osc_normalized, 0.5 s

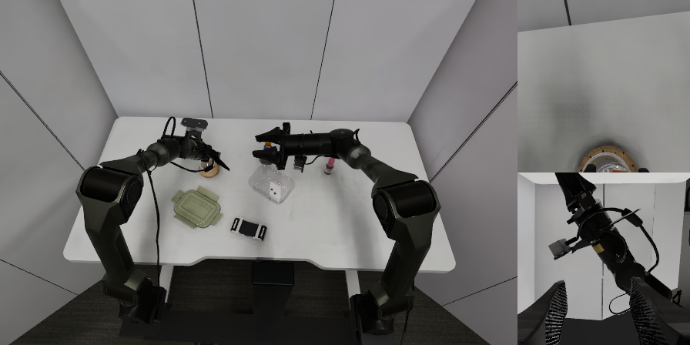R 364 12 255, 12 96 -26, -99 11 -5, 43. L 453 193 106, 56 -16 -81, -24 -97 3, 25. Camera -162 -14 910, 56 3 -83, 5 -100 0

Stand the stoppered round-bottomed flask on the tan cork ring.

[0.000, 0.000, 0.000, 0.000, 0.000, 0.000, 0.13, 0.001, 0.000, 0.056, 0.000, 0.000, 0.000, 0.74]
